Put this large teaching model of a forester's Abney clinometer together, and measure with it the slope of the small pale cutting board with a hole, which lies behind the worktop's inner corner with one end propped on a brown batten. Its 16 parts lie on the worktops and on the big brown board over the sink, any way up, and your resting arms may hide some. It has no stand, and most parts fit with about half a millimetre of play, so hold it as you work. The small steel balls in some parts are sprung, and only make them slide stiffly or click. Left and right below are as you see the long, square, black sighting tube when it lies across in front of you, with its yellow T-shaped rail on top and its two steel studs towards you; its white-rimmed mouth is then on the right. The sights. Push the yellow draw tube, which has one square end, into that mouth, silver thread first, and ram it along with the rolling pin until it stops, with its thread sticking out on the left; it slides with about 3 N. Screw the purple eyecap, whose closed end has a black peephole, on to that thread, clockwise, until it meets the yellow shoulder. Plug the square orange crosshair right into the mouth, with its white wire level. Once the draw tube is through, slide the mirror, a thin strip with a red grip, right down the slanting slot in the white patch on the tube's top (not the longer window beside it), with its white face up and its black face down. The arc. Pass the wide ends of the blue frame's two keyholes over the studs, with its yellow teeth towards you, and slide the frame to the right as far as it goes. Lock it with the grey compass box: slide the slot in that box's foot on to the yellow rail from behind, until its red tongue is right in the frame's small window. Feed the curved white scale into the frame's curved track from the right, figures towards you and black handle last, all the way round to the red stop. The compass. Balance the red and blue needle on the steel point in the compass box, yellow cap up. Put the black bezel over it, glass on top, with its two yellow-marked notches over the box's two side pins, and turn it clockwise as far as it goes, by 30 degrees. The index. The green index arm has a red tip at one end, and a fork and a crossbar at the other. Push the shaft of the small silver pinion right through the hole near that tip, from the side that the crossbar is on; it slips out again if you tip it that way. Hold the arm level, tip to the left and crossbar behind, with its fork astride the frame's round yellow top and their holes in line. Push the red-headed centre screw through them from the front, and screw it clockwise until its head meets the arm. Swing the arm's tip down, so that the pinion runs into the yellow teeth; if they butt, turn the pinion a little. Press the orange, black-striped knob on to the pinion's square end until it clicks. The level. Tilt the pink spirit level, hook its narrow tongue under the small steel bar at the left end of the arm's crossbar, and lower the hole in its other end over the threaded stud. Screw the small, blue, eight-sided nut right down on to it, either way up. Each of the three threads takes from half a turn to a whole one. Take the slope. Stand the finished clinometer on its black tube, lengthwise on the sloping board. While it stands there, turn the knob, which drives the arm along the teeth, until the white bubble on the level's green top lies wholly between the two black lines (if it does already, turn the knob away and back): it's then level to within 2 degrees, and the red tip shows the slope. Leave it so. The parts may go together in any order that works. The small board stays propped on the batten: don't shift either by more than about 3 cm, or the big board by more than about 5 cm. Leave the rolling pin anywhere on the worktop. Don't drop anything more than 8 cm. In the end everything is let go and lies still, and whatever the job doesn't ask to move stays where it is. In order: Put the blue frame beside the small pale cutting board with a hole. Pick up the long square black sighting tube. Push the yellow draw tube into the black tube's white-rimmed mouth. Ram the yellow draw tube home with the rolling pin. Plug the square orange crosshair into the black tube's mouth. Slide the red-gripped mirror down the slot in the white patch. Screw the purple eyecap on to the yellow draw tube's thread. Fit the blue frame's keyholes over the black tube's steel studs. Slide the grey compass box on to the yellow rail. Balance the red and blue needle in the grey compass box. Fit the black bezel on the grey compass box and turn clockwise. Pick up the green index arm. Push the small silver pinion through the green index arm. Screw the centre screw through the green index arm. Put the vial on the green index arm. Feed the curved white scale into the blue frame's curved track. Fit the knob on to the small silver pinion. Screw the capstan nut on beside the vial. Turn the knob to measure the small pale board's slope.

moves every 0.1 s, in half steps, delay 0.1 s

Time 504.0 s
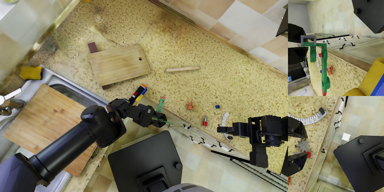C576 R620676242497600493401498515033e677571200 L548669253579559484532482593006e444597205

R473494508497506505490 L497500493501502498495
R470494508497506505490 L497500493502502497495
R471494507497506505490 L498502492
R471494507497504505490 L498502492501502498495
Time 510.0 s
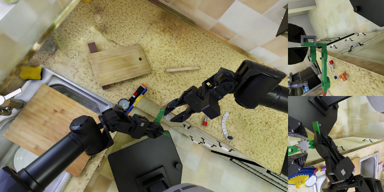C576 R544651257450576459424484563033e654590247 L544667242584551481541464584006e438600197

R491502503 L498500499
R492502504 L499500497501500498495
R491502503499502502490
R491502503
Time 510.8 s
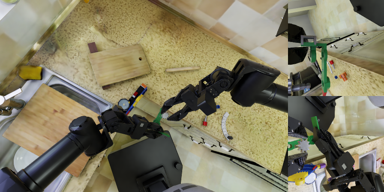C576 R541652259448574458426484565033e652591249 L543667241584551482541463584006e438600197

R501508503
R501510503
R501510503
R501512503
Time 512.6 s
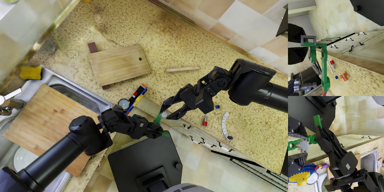C576 R541655260448574458426484565033e652592249 L543667241584550481541462583006e438601197

R503506502
R502504501
R502506501
R502506501
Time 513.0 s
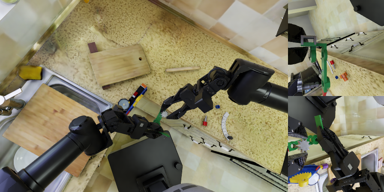C576 R542656261448574458426485565033e651593249 L543667241584550481541462583006e438601197

R503508502
R502506501
hold
hold
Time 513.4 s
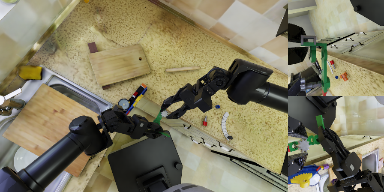C576 R542657261448574458426485565033e651593249 L543667241584550481541462583006e438601197

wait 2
R501502503
R501504503
R502506504
R502508504
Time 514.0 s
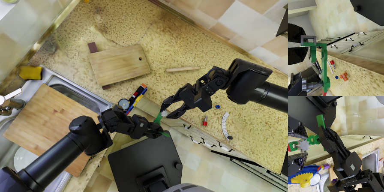C576 R542657261448574458426485565033e651593249 L543667241584550481541462583006e438601197

R501512506
R501514506
R501510503
R502508504
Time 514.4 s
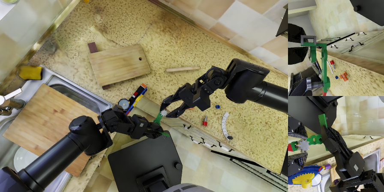C576 R542660262448574458426485565033e650594249 L543667241584550481541462583006e438601197

R502508504
R502510504
R501508503
R501508503
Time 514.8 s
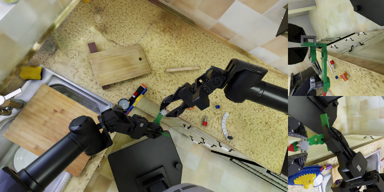C576 R543661263448574458426485565033e650595250 L543667241584550481541462583006e438601197

R501508503
R502508501
R501506503
R501506503
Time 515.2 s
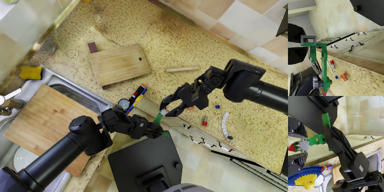C576 R543663263448574458426485565033e650595250 L543667241584550481541462583006e438601197

R501508503
R501508503
R501508503
R501506503
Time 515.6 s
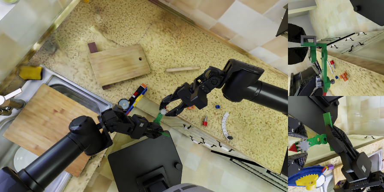C576 R543664264448574458426485565033e649596250 L543667241584550481541462583006e438601197

R502504501
R502504501
R501506503
R501506503
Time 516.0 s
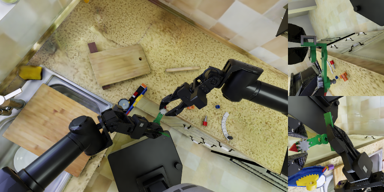C576 R543665264448574458426485565033e649596250 L543667241584551481541462583006e438601197

R502504501
hold
hold
R502504501501500498490
R501506503
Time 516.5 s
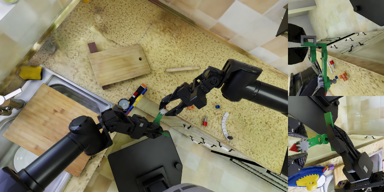C576 R543665264448574458426485565033e649596250 L543667241584551481541462583006e438601197

R501504503
hold
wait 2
R501502503501500498514
R501502503501500498514
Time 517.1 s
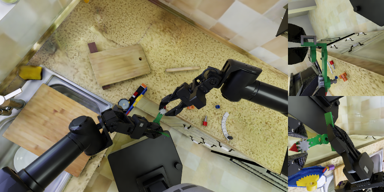C576 R543666264448574458426485565033e649596250 L543667241584551481541463583006e438601197

R502500501501500498512
R497494498500498500505 L496504502
R497496498 L496504502
R497498498 L499502502
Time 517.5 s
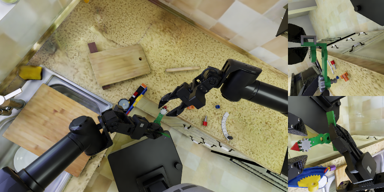C576 R543666265449575458425486565044e649596250 L544667241584550481541462583006e438601197

L499502502
hold
R507490505
R512480511
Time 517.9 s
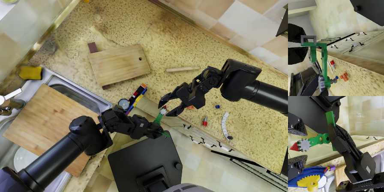C576 R543666264449575457425486565044e649596250 L543667241584550481541462583006e438601197

R516476516
R511484512
R512488511502502501507 L499498504498498499495
R519484511503500499507 L499496509497494501495
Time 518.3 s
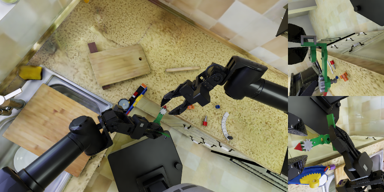C576 R545662266449575458425486565045e650595250 L543667241584550481541462583006e438601197

R523482513504500498505 L498496511496494499495
R518482513 L499494509497494498495
R519492508504498498500 L500494517494490498495
R521500505505498496500 L500490524491486499495
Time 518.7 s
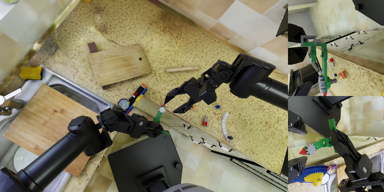C576 R549659268450576459425485564050e652593248 L543666243585549484537465586006e438600197

R522504503506498495500 L499486526491486499495
R522506503507498497500 L498484528492486497495
R519508501507498497500 L500486529492486497495
R517512500506498495500 L500486529489486498495
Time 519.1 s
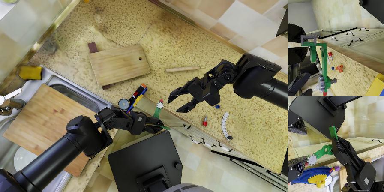C576 R553660269452579462423484562050e654592247 L543664249587547489528470591006e437599196

R517512497506498495500 L501486527489486498495
R518512498505498496500 L501486527492488497495
R514510500505500496500 L501486523494490498495
R513510499505498496500 L499486526492488497495
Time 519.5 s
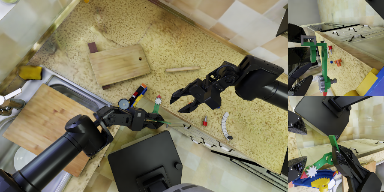C576 R556662269455582464422483560050e655591246 L543662254589546494519476595006e437599196

R516512499505498496500 L501484527492486497495
R517512500506498495500 L501486527491486499495
R517512497506498495500 L501486527491486499495
R514512497505498496500 L500486524492488497495
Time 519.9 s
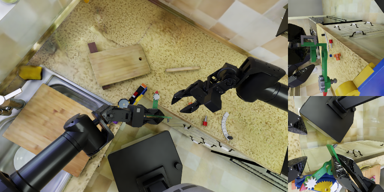C576 R559664269458585467421483559050e657591244 L543659259590544500509482598006e437598196

R516512499505500496500 L500486524492488497495
R516512499506498495500 L499486526491488499495
R517512497506498495500 L501484527489488498495
R517512497506498495500 L501484527491486496495
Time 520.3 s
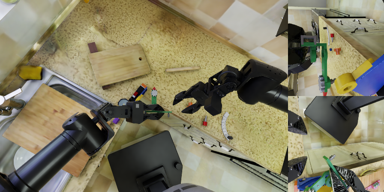C576 R562666269461587471419483556050e658590243 L543656265590543506498489599006e437597197

R516510499 L501488523494488498495
R514512497505498496500 L500488522492488497495
R516514499506498495500 L499486526489486498495
R515514496506498495500 L497486529489486498495
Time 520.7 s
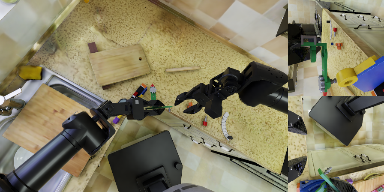C576 R564667269464589473418483555050e659590242 L542655269590542511490495599006e437596197

R515512496506498495500 L498484528489486498495e500502500
R509510497 L500490517494490498495
R509510497503498495500 L500490517494490498495
R514512497506498495500 L497494522489486498495
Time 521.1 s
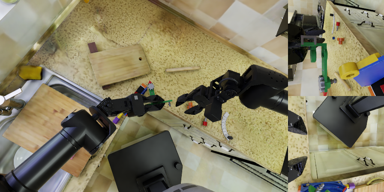C576 R566669268467591476417483553050e660589241 L542653274589542517481501598006e437596197

R516514494506498495500 L497490529488484496495
R515512496506500495500 L500490524489486498495
R513514495506498495500 L497492525489486498495
R513514495507498493500 L496492527488484496495
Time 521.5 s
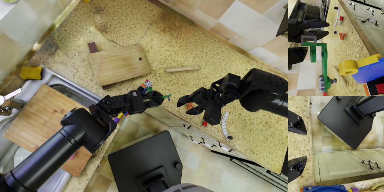C576 R569671268470593480416484551050e661589240 L541652279588542523470510595006e437595198

R516514494507498493500 L494492530487482498495
R512510494505498496500 L495492521491486499495
R513512495506498495500 L495490521491486499495
R515514496507498493500 L493492524487484498495
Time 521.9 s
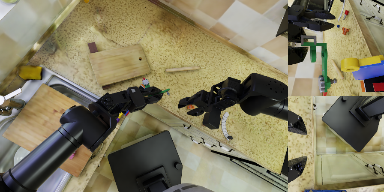C576 R571673267474595485414484549050e662589239 L539651284585543530460518590006e438594199

R516514491507496493500 L491490528485482497495
R513510495505498496500 L494492520491488499495
R513510495505498496500 L492494519491488499495
R515512496507498493500 L489492524487484498495
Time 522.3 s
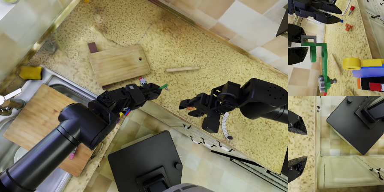C576 R574675267478597489413485546050e663588238 L538650289582545535450526583006e438593199

R516514491508498491500 L486490527484480499495
R520514489510498492500 L483490525484480499495
R522514489510498492500 L482490522484480499495
R520514489507498493500 L481492521484482499495
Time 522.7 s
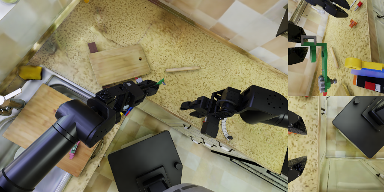C576 R577677266483599497411486544050e664588236 L533649294576550541438537569006e438591200

R517514490507498493500 L480490518484482499495
R520514489510498492500 L478492518481480499495
R518512488507498493500 L481490514484482499495
R521512488507498493500 L479490512484482499495
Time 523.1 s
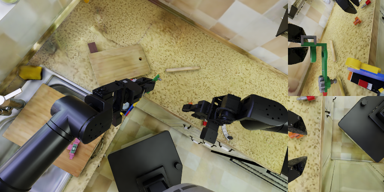C576 R580680264488599503410488541050e665588234 L529648297571555545430546555006e438589201

R521512490510498492500 L474494509481480499495
R519510486507498493500 L473494511483482500495
R520510485507498493500 L474494506483484500495
R525510488510498492500 L472494505480482498495e500500500
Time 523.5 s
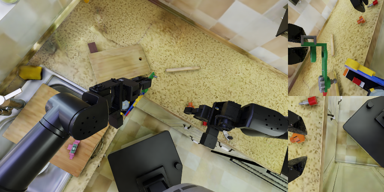C576 R584681264492599509409489539050e666588232 L525647298566560545425552541006e438588201

R522510486507498493500 L478494504484484499495e500504500
R522510486507498493500 L478496500481482496495
R525510485510498492500 L477500491475480497495
R520510485506498495500 L478498497481486499495
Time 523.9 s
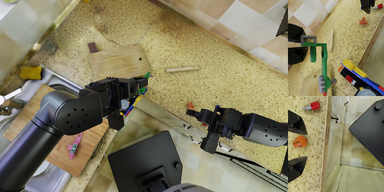C576 R588682262496598517408490537050e668588230 L520647297561566544421557523006e438587201

R520508485506498495500 L483496496482486497495
R525506488510498492500 L485502490475482497495
R520508485506500495500 L491502489482488497495
R521508483506500495500 L492504490481488496495
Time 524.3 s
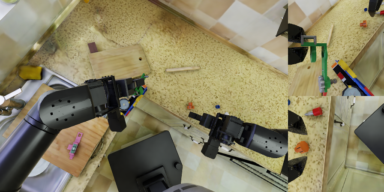C576 R592684260500597523407492535050e669588228 L517646296557572540421561504006e439586201

R526506487510498492500 L496506485473484493495
R521506483505498493500 L496506492481488496495
R520506485505498493500 L498506492481488496495
R527504489509498494500 L496508488475484495495
